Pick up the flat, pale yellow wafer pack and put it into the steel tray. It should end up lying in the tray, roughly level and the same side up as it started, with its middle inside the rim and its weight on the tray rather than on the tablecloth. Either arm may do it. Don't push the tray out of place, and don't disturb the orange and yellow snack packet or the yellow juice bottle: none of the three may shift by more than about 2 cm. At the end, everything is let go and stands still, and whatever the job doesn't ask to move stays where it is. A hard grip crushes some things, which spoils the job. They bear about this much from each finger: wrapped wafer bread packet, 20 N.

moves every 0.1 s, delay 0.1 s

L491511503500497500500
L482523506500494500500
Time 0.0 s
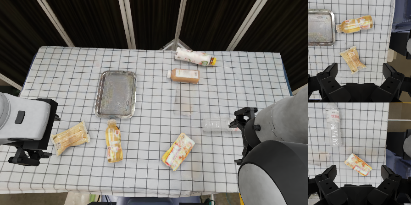C568 R557616261499600499497498400085e556531144 L434614266500600500499500400085e432531147

L474535509500491500500
L470544510499489500500
L469548510499489501500
L470549510499489501500
L471548510499489502500
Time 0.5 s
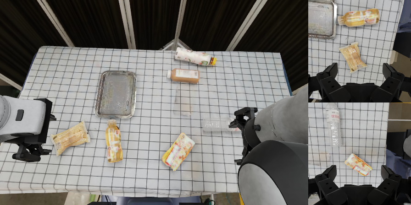C568 R557616261499600499497498400085e556531144 L425626269501600501510500400085e433528154

L472548509499489502500
L479536507499492502500
L480537506499492501500
L480539507500491501500
L478545507500489501500
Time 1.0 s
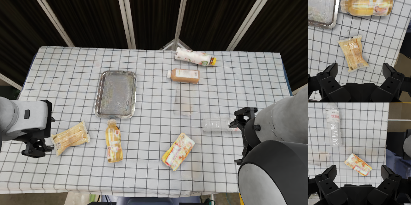C568 R557616261499600499497498400085e556531144 L418640272501600500520500402085e432525165

L482537504499492502500
L483540504499492502500
L484542505499491502500
L482548505499490501500
L485539503499492501500
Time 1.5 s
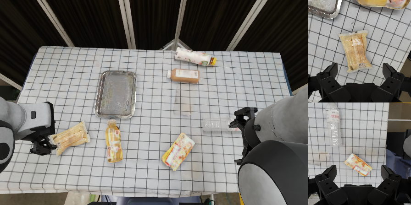C568 R557616261499600499497498400085e556531144 L412653274500600500530500405085e431523178

L487540502499492501500
L490537502499492501500
L492535503500492501500
L493533502500493501500
L494525501500495501500
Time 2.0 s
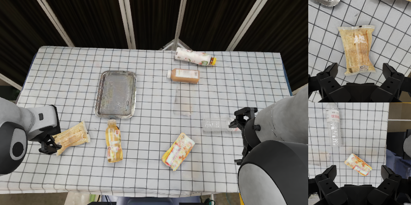C568 R557616261499600499497498400085e556531144 L409665275500600499538500408085e429523191

L495522501500495500500
L496519501500496500500
L496517501500496500500
L497517501500496500500
L497516501500496500500
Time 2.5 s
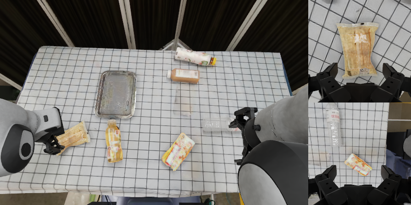C568 R557616261499600499497498400085e556531144 L408670275499600499540499409085e428524197

L498516502500496500500
L498516502500496500500
L498513502500497500500
L498510502
L498507503
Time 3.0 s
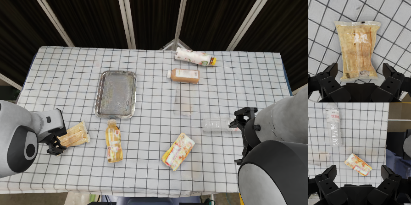C568 R557616261499600499497498400085e556531144 L408674274499600499542499409085e427525201

L498506503
L498505503
L498505502
L499504501
L499502500
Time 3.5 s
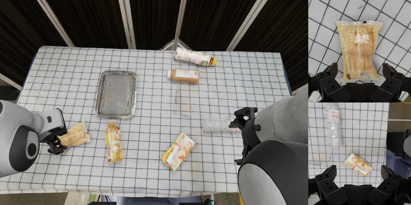C568 R557616261499600499497498400085e556531144 L407675275499600499543499410085e427525202

hold
hold
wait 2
L500507500
L500515500501499500500
L500522499
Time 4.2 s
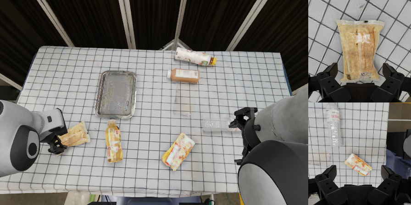C568 R557616261499600499497498400085e556531144 L407676276499600500544500410085e426526205

L500526498
L501522497
L502519498
L502516500
L502513501
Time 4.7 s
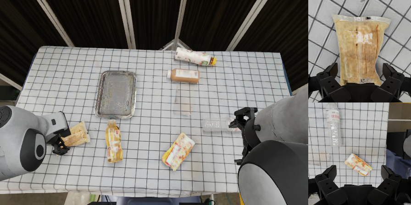C568 R557616261499600499497498400085e556531144 L407683275499600500547500411085e425529211

L502510502
L501509502
L501509502
L501509502
L501509501
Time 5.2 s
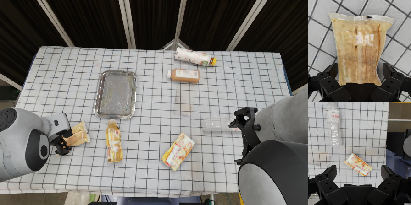C568 R557616261499600499497498400085e556531144 L407686275499600500547500412085e425530215

L501508501
L501506501
L501504501
L501502501
L501501501
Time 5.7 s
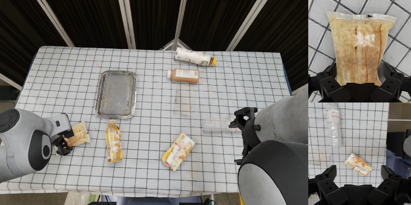C568 R557616261499600499497498400085e556531144 L407688275499600500546500411085e424531217

hold
hold
hold
L500500500500500500491
L500500500500499500491
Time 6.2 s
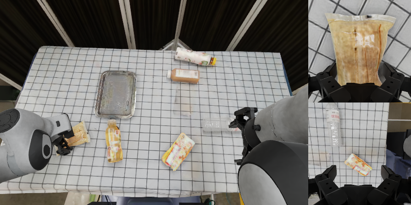C568 R557616261499600499497498400085e556531144 L407688275499600500544500410079e424531217

L500500500500499500494
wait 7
L501492500
L501484500
L502472501
L503459502
L506449504
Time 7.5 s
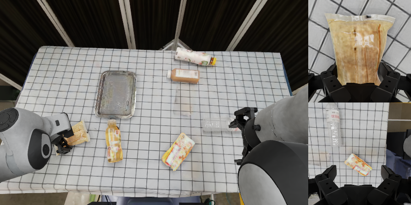C568 R557616261499600499497498400085e556531144 L407686276500600500546500411076e425530214

L508444506
L508456503
L506470499
L504483495
L503491493
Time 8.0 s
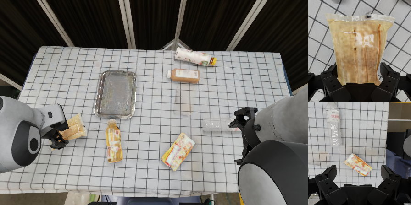C568 R557616261499600499497498400085e556531144 L408673279500600501546501411076e427526203

L503494492
L502494494
L502494496
L501495498
L500497499
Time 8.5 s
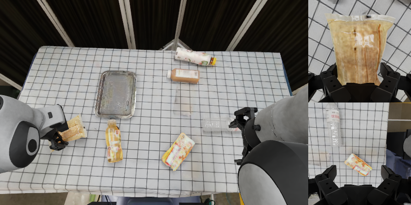C568 R557616261499600499497498400085e556531144 L409672278499600499545500411076e427525201

hold
hold
hold
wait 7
L508490510499495500500
L516479519499489500500
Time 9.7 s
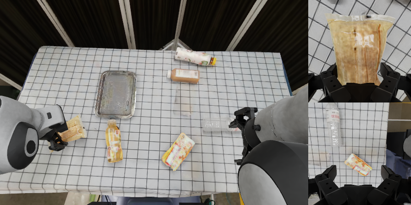C568 R557616261499600499497498400085e556531144 L410671278500600499548499412076e428525200

L525474530500485500500
L531473537501484500500
L533475538501483500500
L533482537500483499500
L533487538499482499500
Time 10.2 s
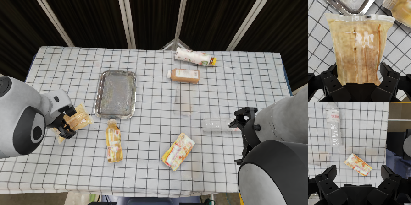C568 R557616261499600499497498400085e556531144 L419663288499600500563501422076e430525200

L532492539499482499500
L523498530499487499500
L524502531499487499500
L526504533499486499500
L530504538499484499500
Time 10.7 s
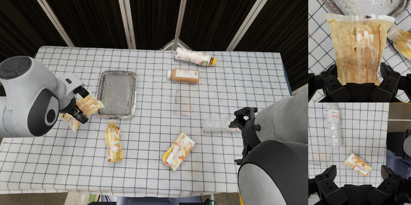C568 R557616261499600499497498400085e556531144 L429660299499600500576501435076e431526205

L525503531499488499500
L526505532499488499500
L526507534499486499500
L529508538499484499500
L523507531498488499500
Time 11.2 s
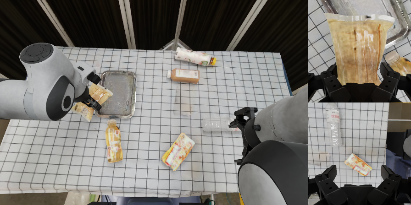C568 R557616261499600499497499400085e556531144 L438661309500600501586500449076e433529214

L525512532498488500500
L525515534499486500500
L529518538499484500500
L529526538499483500500
L527532537499483500500
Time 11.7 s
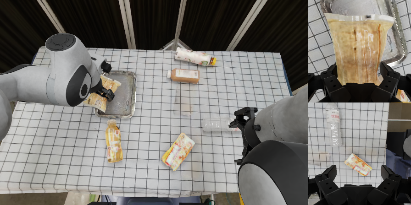C568 R557616261499600499497499400085e556531144 L448666319500600500594500466076e436535224

L522534533499484500500
L515536527499486500500
L509534523500488500500
L506530519501489500500
L504523516502492499500
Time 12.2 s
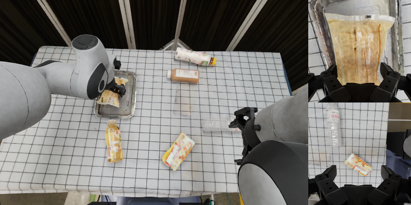C568 R557616261499600499497499400085e556531144 L454678326500600497598500482076e440543235

L503519514502495499500
L503515512502497499500
L503513511502498499500
L503512510503498499500
L503512509503498499500
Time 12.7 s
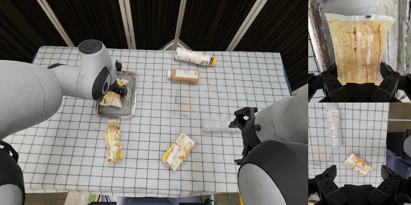C568 R557616261499600499497499400085e556531144 L455684327499600497599500485076e441547239

L503512508502499499500
L503512508
L502510509
L502507509503499499500
L502504509503499499500
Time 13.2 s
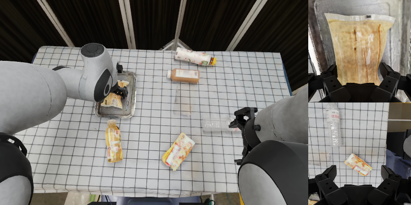C568 R557616261499600499497499400085e556531144 L455687327499600497599500486076e441548240

L502502509
L503501508
L502501508
L502502506
L502502504
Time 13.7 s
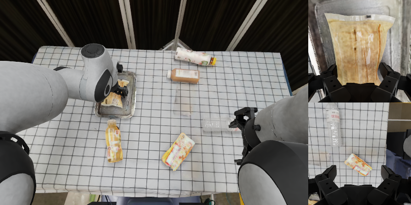C568 R557616261499600499497499400085e556531144 L455687329500600499599500486076e441549241

L502502502
hold
hold
hold
hold
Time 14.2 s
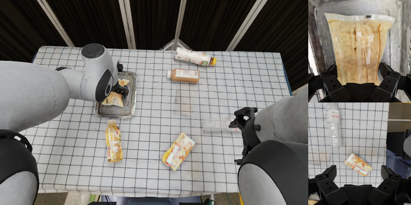C568 R557616261499600499497499400085e556531144 L455687329500600500599500487076e442549241

hold
L500500499500500500509
L500500499500500500509
L500500499500500500506
hold
hold
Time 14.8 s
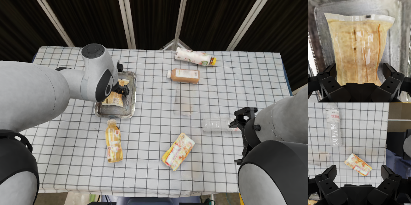C568 R557616261499600499497499400085e556531144 L455687329500600500599500487085e442548240

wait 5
L500488499
L499476499
L499454499
L499435498
L499422495
L499416492
L499438491
